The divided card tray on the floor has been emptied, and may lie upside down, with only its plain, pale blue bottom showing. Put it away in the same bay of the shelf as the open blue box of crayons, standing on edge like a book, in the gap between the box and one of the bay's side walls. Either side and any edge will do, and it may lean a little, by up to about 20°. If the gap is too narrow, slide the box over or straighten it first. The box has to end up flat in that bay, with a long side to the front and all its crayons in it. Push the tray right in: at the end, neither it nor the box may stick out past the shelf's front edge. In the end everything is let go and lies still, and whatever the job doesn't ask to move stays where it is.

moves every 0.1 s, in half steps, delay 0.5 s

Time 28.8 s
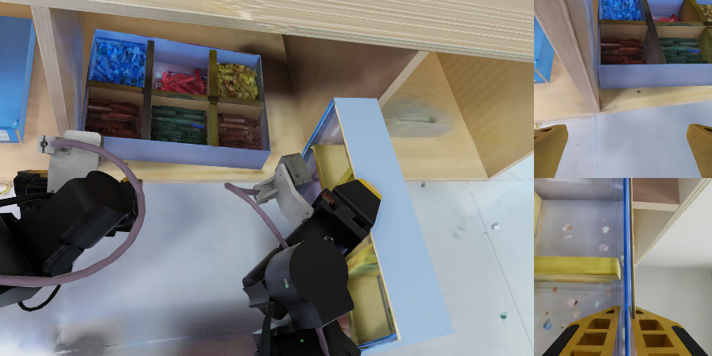C557 R566607312568495573492400501004 L479649324505558581600491500093

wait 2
R492508510
R483516518502500501497
R479520546
R480520569495500497497
R486508570
R488484580
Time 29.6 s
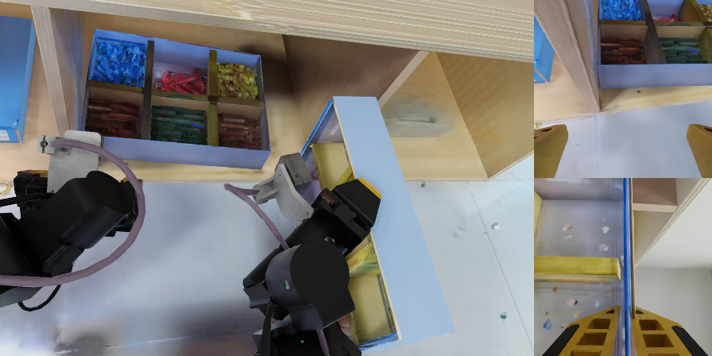C557 R566606312568494573493400499004 L479649324505558581600491500093

R489474586509500505497
R492478580509500505497
R491484582507500504497
R494484586507502504497
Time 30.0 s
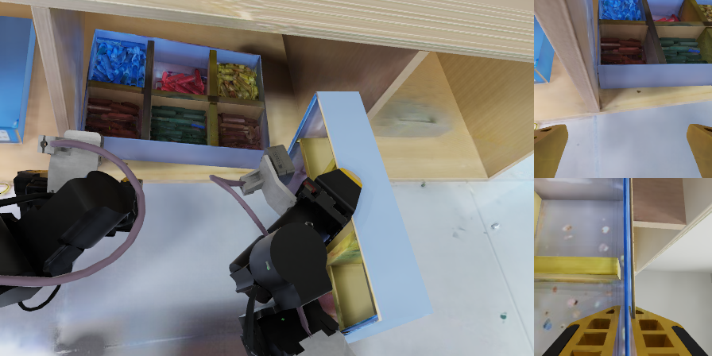C557 R562612320567496574490401503004 L479649324505558581600491500093

R494482581507502504497
R494484581509500505497
R494482586509502505497
R495484579508502507497
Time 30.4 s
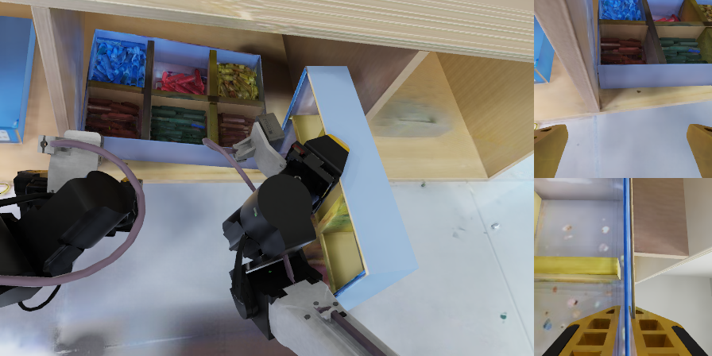C557 R559612334567495574490401503004 L479649324505558581600491500093

R495486579508502507497
R499486572507502504497
R501488569507502504497
R503490548505502503497
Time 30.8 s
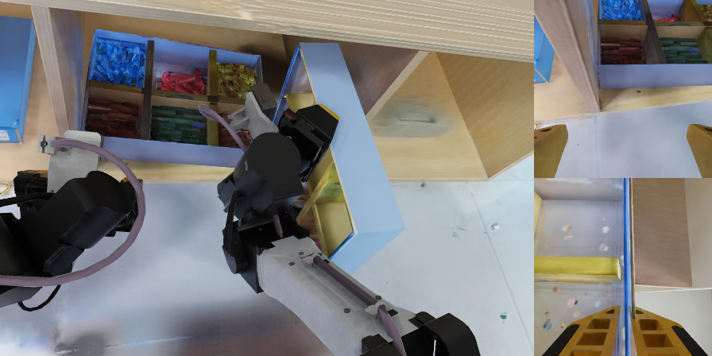C557 R557612345567495575490401503004 L479649324505558581600491500093

R505494541505504503497
R507498538504504505497
R508502536503504504497
R511498526505504503497
